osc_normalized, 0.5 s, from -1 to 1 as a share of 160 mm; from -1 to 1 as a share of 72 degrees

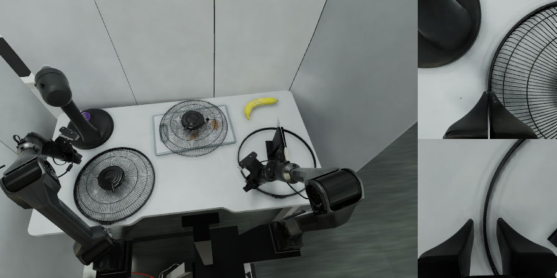R 210 -222 39, 27 20 -94, 60 -80 0, 26. L 368 466 80, 26 -17 -95, -59 -81 -1, 0. Camera -145 -38 940, 53 -3 -85, -10 -99 -2

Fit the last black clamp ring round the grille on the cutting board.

[-0.001, 0.000, -0.066, -0.007, 0.000, 0.000, 0.47, 0.000, 0.000, 0.000, 0.000, 0.000, 0.000, 1.00]
